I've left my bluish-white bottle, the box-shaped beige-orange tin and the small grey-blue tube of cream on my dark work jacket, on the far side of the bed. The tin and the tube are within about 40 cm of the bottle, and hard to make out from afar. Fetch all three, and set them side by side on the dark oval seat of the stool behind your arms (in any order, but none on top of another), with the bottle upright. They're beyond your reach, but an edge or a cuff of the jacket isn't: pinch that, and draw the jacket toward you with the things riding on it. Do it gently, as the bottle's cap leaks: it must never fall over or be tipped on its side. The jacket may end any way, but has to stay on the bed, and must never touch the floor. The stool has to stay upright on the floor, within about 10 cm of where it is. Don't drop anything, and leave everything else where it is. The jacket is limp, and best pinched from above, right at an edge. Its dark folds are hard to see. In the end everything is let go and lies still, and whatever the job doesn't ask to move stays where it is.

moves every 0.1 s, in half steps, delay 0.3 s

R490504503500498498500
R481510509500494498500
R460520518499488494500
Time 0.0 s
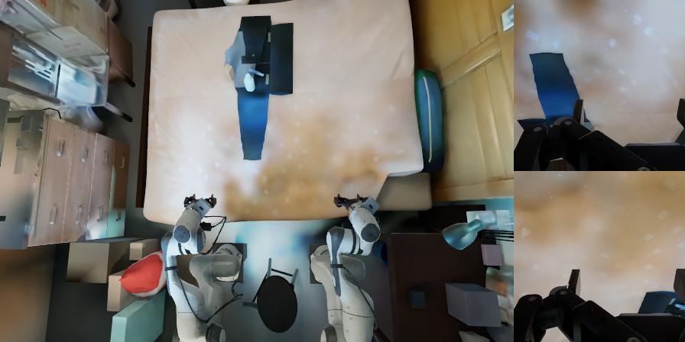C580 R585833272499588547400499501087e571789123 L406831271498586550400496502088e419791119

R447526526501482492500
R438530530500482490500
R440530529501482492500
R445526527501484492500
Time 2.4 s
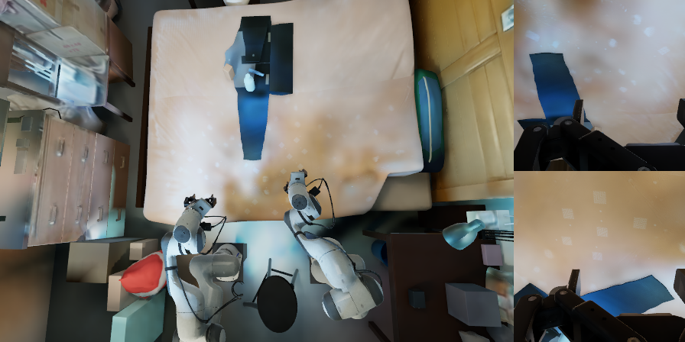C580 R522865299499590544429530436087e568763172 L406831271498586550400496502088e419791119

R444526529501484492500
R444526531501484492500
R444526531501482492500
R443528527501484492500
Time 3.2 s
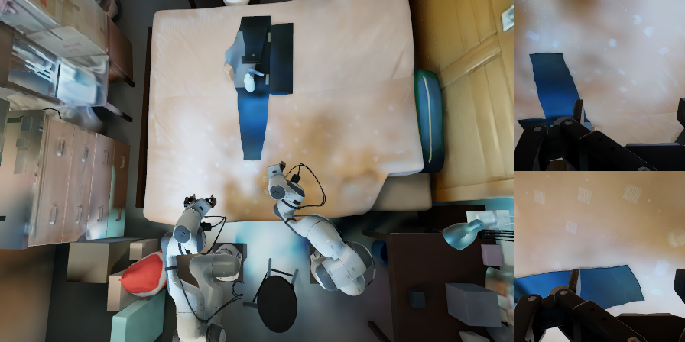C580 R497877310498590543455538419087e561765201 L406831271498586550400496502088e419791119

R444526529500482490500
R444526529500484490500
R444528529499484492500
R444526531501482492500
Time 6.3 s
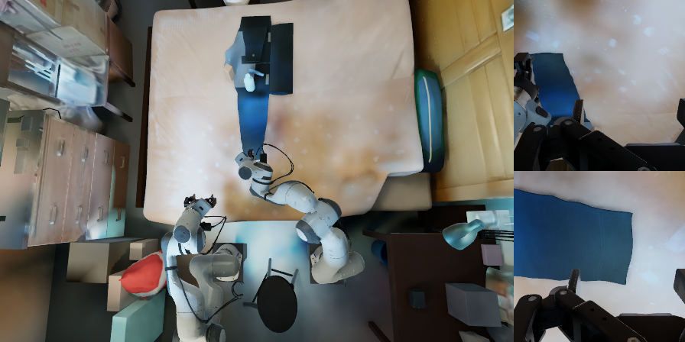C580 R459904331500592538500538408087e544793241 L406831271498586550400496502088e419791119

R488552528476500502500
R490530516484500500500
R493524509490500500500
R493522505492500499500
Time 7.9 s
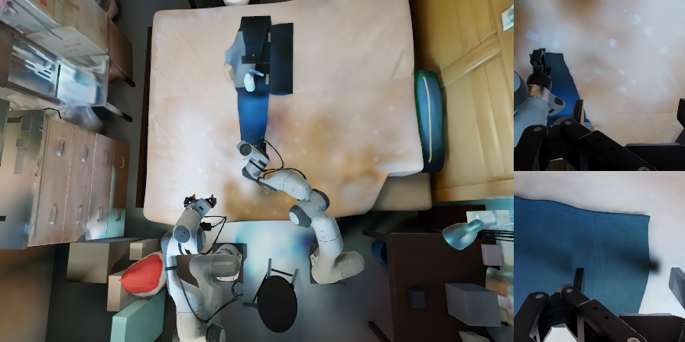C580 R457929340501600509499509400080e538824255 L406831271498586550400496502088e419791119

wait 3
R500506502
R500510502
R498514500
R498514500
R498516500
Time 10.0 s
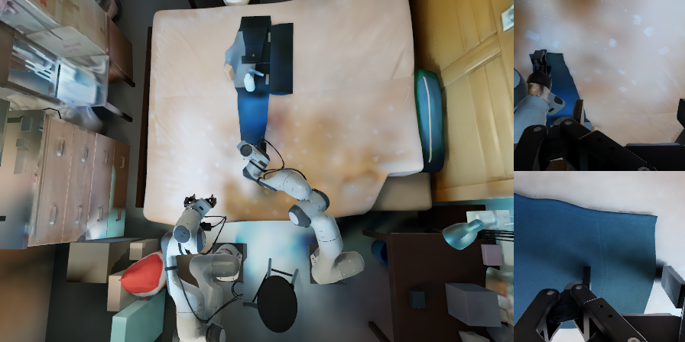C580 R457930341500599511500511401068e537824255 L406831271498586550400496502088e419791119

R507488519504500499488
R504486524502500500477
R501492518500500500486
R498496512500500500487
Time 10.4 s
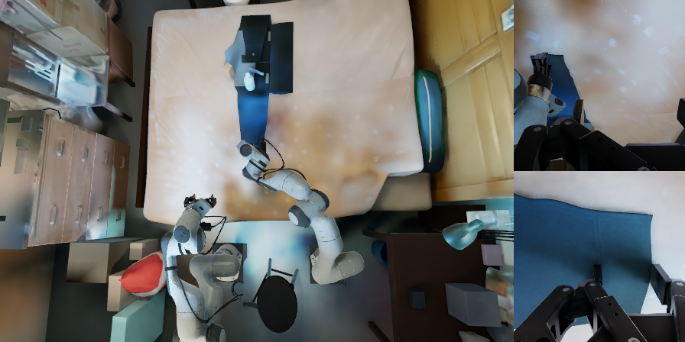C580 R457929342500599512499512401049e537824254 L406831271498586550400496502088e419791119

R500500510502500500480
R501498504502500500484
R501496504502500500477
R501496506500500500486
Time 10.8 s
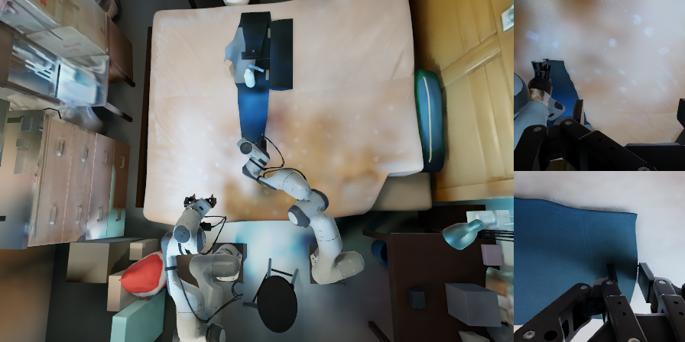C580 R457928345500599513499513401024e537826255 L406831271498586550400496502088e419791119

R501498506500500500490
R501498504500500500490
R500500500500500500491
hold
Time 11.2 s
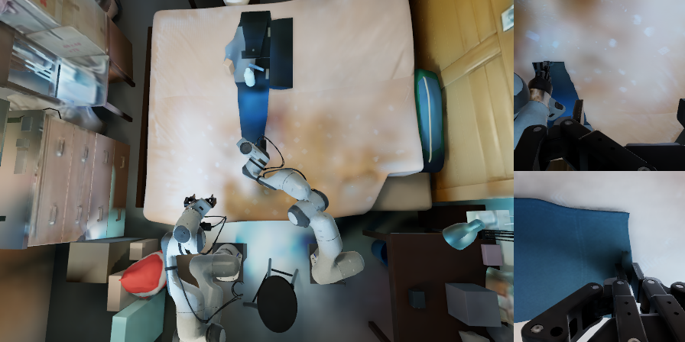C580 R457927346500599514499514401009e537826255 L406831271498586550400496502088e419791119

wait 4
R500504500
R500508500
R500510502
R500500500
R500500500
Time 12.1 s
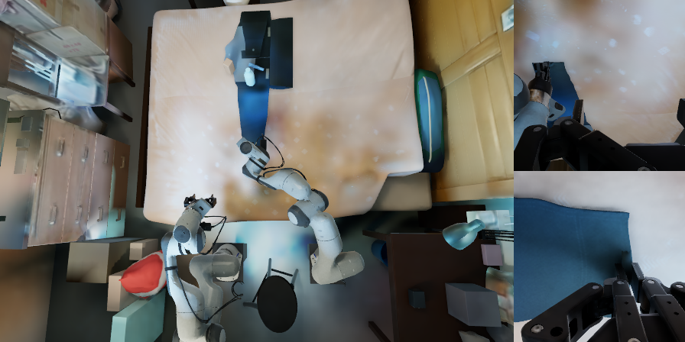C580 R457928346500599514499514401009e537826255 L406831271498586550400496502088e419791119

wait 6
R501498496
R501494494
R503492479 L501504508
R505492465 L502508516498502500500
R507494440 L507520535494506501500
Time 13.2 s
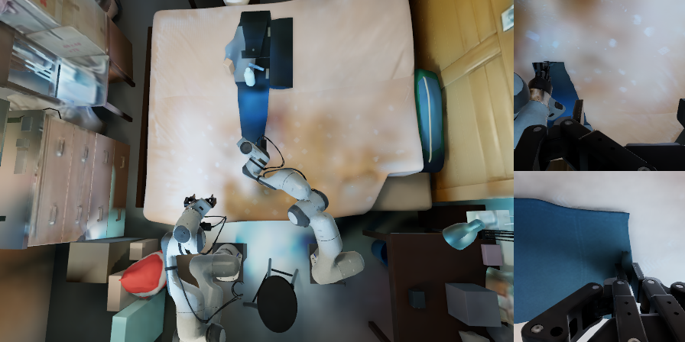C580 R457928346500599514499514401009e537826255 L406831271498586550400496502088e419791119

R508492430 L510524551492510501500
R510494422 L510528563492510501500
R510496422 L510530565492510499500
R510498432 L508526553492508501500
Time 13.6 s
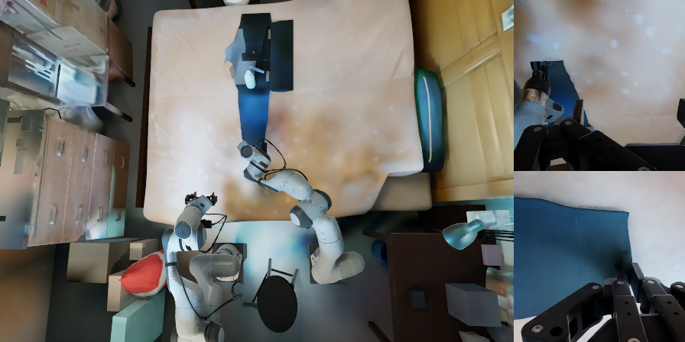C580 R458926339500599514499514401009e539818253 L407834275498588548400495505088e418786124

R510498432498498500491 L508524555492508501500
R509498428 L509526559492510501500
R510500422 L510530565492510499500
R510500420 L510532567492510499500
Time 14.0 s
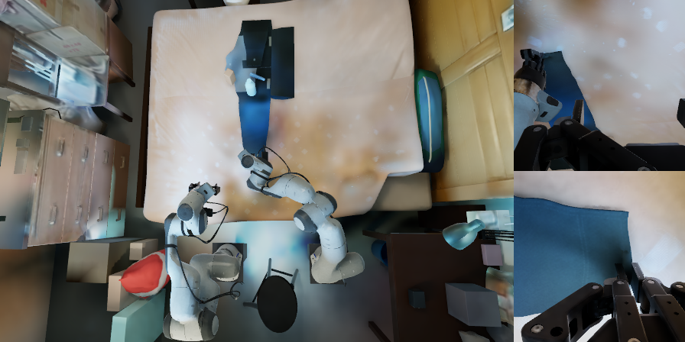C580 R460925326500599514499514401009e543806250 L409840287501590543401495512088e415773140

R510500422 L512528563492510501500
R511500424 L512530563490508502500
R511498424 L510530565490508502500
R511498424500498500491e499460464 L510530565492508501500
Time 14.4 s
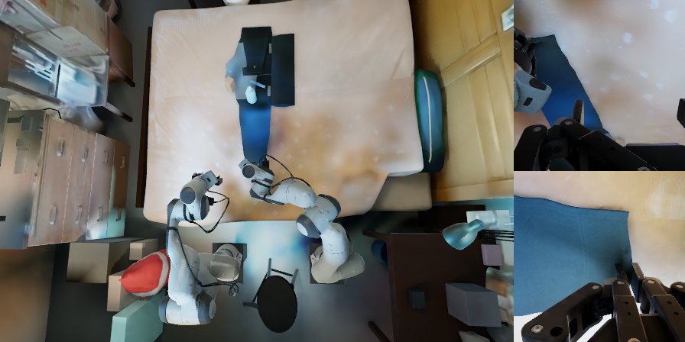C580 R462924311500599514500514401009e545798245 L411846300503593537402495519088e414766158

R511500424e496462462 L509528561492508501500
R510500422 L511530561492510501500
R510500422 L510530565490510502500
R511500426 L510532565490508502500
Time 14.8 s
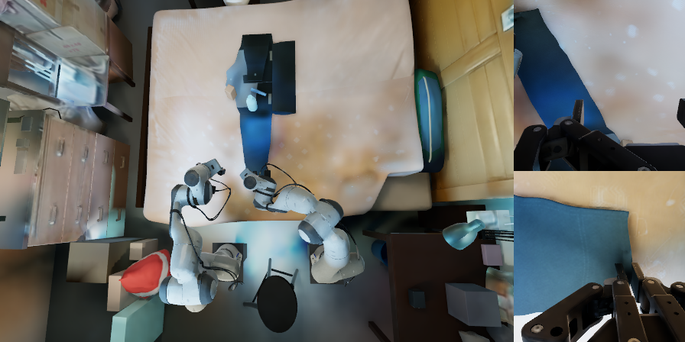C580 R464924297500599514501514401009e546791239 L413853312503595531403495525088e415763177

R511498426 L510530565490508502500
R511498424 L512530563490508502500
R511498424 L509528561490508502500
R511500424 L510530563492508501500
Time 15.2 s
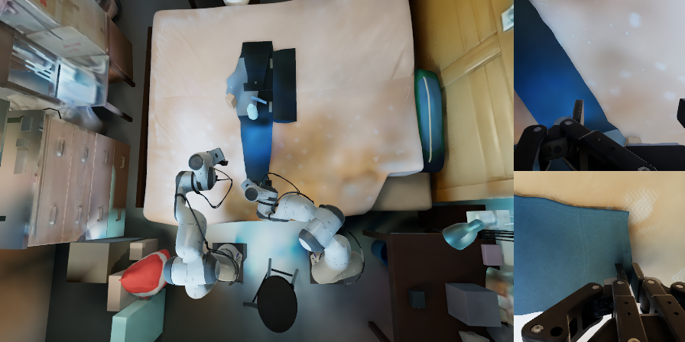C580 R466924282500599514501514401009e546785233 L415860325503597524405495532088e418763195

R511500426500498500491 L510530563492508501500
R511500426 L512532563490508502500
R511498424 L512530563490508502500
R511498424 L510530565490508502500
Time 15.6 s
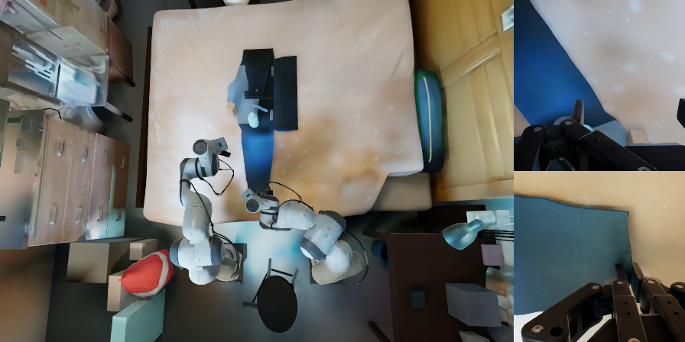C580 R468924268500599514501514401009e546780226 L417866338503598518408496538088e421768211

R511498426 L510530563490508502500
R511500426 L512532565490508502500
R509500426 L512532565492508501500
R509500428 L509530561492506501500
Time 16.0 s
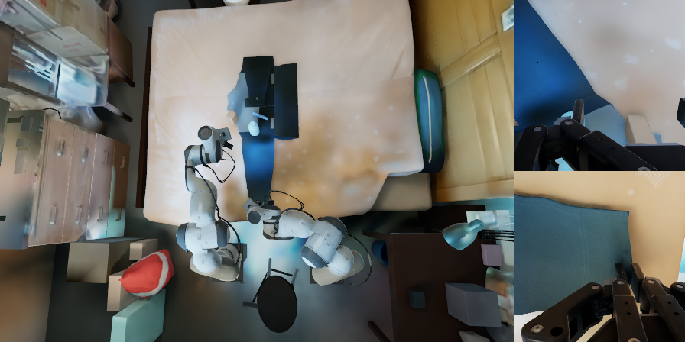C580 R470924253500599514502514401009e546776220 L419873350502599511410497543088e424776227

R510498434500498500491 L508532555492506501500
R510498444 L509532547492506501500
R507498452 L506530540494504501500
R503500467 L502518528
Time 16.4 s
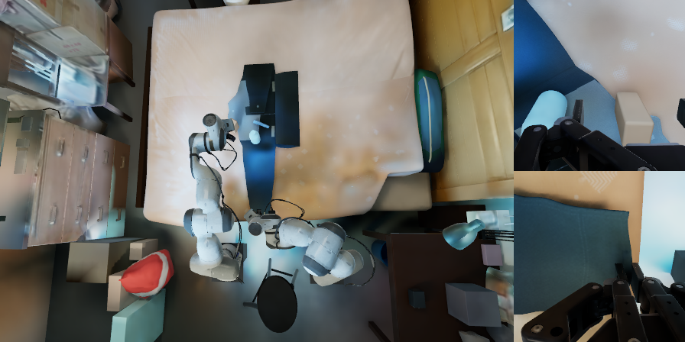C580 R472923239500599514503514401009e546773214 L422880363501600505412498548088e425788241

R504500471 L503514520498502498500
R504500473 L504516514496504499500
R504500473 L504518516
R503500477 L502516516
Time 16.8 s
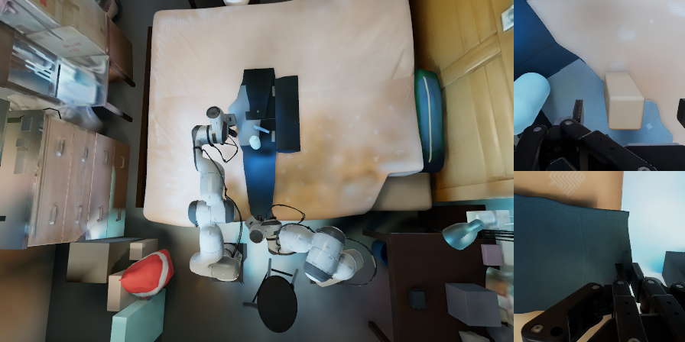C580 R473923231500599514503514401009e546771210 L423885370500600502414499550088e426799249

R503500479 L502510512
R502500484 L501506506
R501500482 L503510504498500500500
R502500484 L503514504
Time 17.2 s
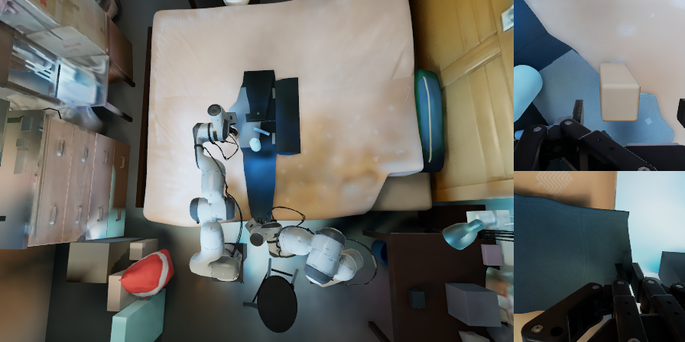C580 R473923228500599514503514401009e546771208 L423888372500600500415500552088e425804253

R503500481 L501514504
R502500486 L501508504
R500500490
R501500494
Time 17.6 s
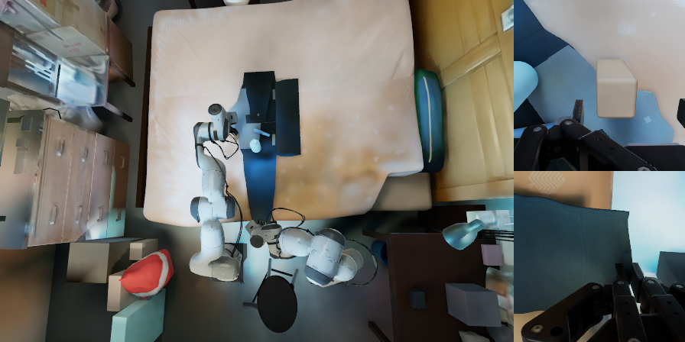C580 R474923226500599514503514401009e546770207 L423890373500600500415500552088e425807254

R501500494
R501500494
R501500494
hold
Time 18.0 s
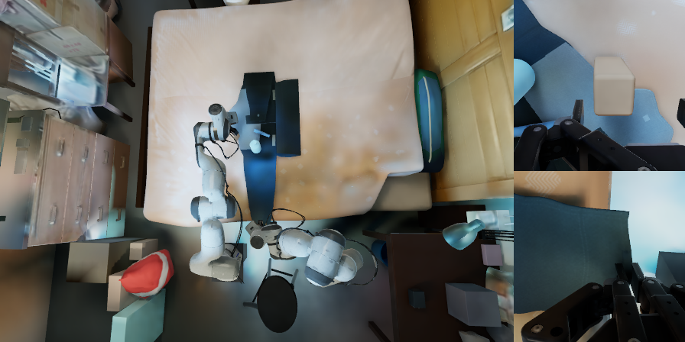C580 R474923225500599514503514401009e546770207 L423890373500600500415500552088e425807254

hold
hold
hold
R500498500500500500536 L502508500
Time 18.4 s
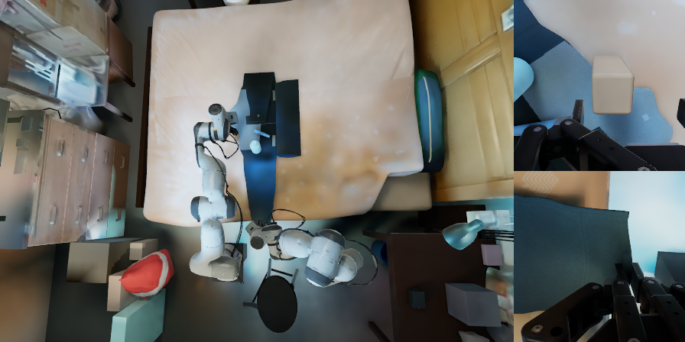C580 R474923224500599514503514401009e546770207 L423891373500600500415500552088e425808254

R500498500500500500536 L506516499
R500496500500498500535 L512534500
R499496506500498500525 L516546502500502500500
R501496506500500500516 L514554502
R501496504500500500508 L510552502
